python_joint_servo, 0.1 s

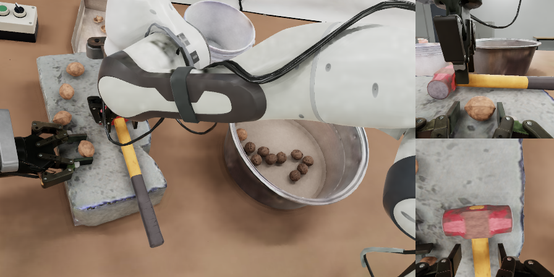R joints 55 28 -9 -100 8 126 31, 435 -39 131, -4 -1 -100, 22 -98 0, 53. L joints -95 40 49 -142 -154 97 150, 385 35 109, 24 -96 -17, -97 -24 0, 53. Camera -18 11 847, 49 -28 -83, -12 -96 25
right.servo_j([0.958, 0.489, -0.154, -1.751, 0.140, 2.199, 0.533])
right.gripper.move(0.053)
left.servo_j([-1.650, 0.706, 0.852, -2.481, -2.682, 1.687, 2.619])
left.gripper.move(0.053)

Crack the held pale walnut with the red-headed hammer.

right.servo_j([0.950, 0.407, -0.163, -1.769, 0.127, 2.128, 0.524])
right.gripper.move(0.052)
left.servo_j([-1.702, 0.624, 0.924, -2.543, -2.632, 1.711, 2.627])
left.gripper.move(0.052)
